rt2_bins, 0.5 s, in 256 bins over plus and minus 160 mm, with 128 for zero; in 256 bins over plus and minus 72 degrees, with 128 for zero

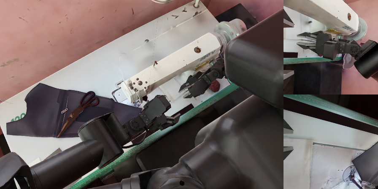R 224 -74 44, 12 50 -86, 97 14 21, 24. L 179 58 212, 6 -84 -54, -100 -7 0, 74. Camera 83 240 939, 25 -15 -96, -53 -85 0

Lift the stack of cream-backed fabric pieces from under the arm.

0 132 127 111 128 128 119 198 128 128 128 128 128 128 79
